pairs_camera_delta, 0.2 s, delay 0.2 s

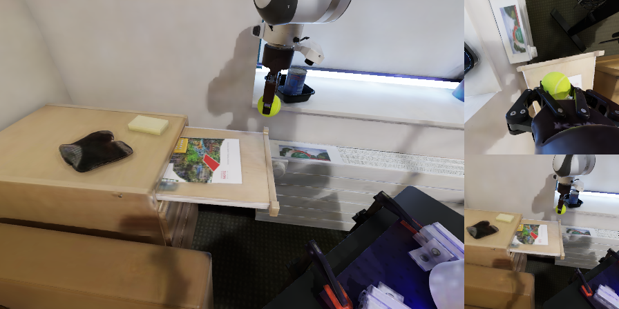R 105 -139 616, -7 78 63, -27 59 -76, 60. Camera 407, 6 -77 -64

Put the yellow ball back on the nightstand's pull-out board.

position x=-34 y=+58 z=+30 rotation rx=+0.8 ry=-2.3 rz=-2.6 grip=-40
